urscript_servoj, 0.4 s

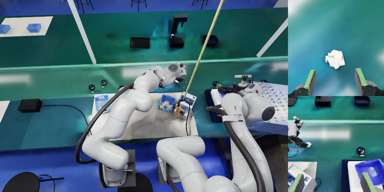R joints 3 -57 -57 -152 -1 154 -53, 352 -547 390, 84 1 -55, 1 -100 0, 86. L joints -28 62 -15 -68 25 155 -12, 672 -347 50, 36 -29 -89, -62 -78 0, 62. Camera -178 6 1176, 52 -3 -85, -6 -100 0
servoj([0.0512, -0.9882, -0.9996, -2.6611, -0.0210, 2.6875, -0.9280]) # right
rq_move(0) # right
servoj([-0.4865, 1.0757, -0.2644, -1.1881, 0.4364, 2.7001, -0.2126]) # left
rq_move(69) # left

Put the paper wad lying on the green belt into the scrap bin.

servoj([-0.5052, 1.2175, -0.2822, -0.9842, 0.4241, 2.6278, -0.1583]) # left
rq_move(70) # left
